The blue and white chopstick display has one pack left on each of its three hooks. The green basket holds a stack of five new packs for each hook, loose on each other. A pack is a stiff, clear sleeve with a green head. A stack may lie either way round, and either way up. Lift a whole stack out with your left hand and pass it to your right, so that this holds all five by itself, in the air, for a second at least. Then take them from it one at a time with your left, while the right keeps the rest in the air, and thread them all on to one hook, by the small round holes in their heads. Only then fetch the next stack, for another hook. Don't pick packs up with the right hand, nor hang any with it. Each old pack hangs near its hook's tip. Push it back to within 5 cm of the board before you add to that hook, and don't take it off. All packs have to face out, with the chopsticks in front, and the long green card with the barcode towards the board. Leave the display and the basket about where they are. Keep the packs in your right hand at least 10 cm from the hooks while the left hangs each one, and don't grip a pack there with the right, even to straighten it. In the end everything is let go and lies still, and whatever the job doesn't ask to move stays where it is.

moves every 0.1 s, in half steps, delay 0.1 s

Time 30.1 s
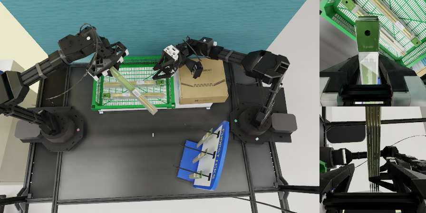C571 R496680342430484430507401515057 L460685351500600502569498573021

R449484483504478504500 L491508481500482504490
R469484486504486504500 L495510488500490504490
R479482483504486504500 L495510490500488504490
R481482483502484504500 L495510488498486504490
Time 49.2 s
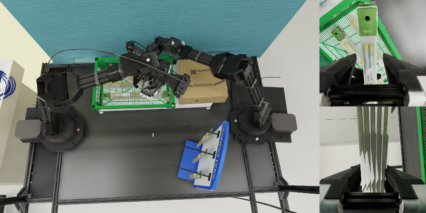C571 R472702343456516412511599512027 L497696335501600498450498413023

L500502500500500500478
L502500500500500500480
R500504502 L500500500500500500480
L500500500500500500480
R500500500500500500522
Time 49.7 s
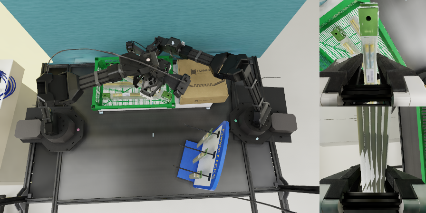C571 R472702343456516412511599512027 L497696335501600498450498413021

R500502500500500500522
R500500500500500500514
hold
hold
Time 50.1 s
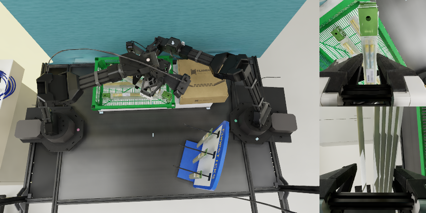C571 R472702343456516412511599512049 L497696335501600498450498413021

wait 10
R500502500500500500495
R500500500500500500495
R498500498500500500494
R500500500500500500494
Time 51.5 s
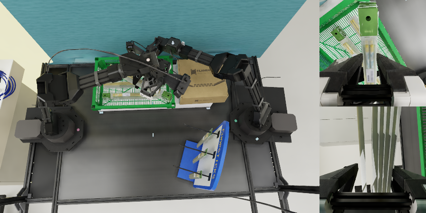C571 R472702343456516412511599512044 L497696335501600498450498413021

R500500500500500500494
R498500500500500500494
R500502500500500500494
R500500500500500500494
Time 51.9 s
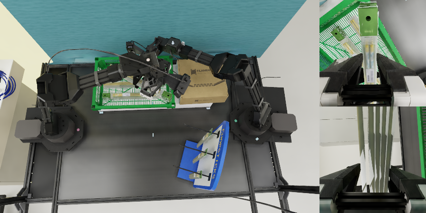C571 R472702343456516412511599512035 L497696335501600498450498413021

R500500500500500500494
R500502500500500500494
R500500500500500500494
R500500500500500500494
